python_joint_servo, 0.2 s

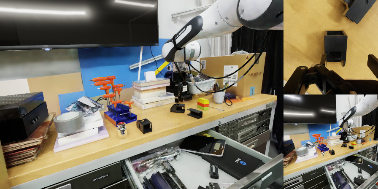R joints -7 43 -1 -68 3 112 -53, 749 -92 420, 2 3 -100, -69 73 1, 70. Camera 98 374 652, 91 -34 -23, -36 -93 -7
arm.servo_j([-0.124, 0.748, -0.017, -1.186, 0.052, 1.959, -0.917])
arm.gripper.move(0.070)

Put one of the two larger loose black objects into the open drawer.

arm.servo_j([-0.116, 0.833, -0.024, -1.037, 0.021, 1.885, -0.943])
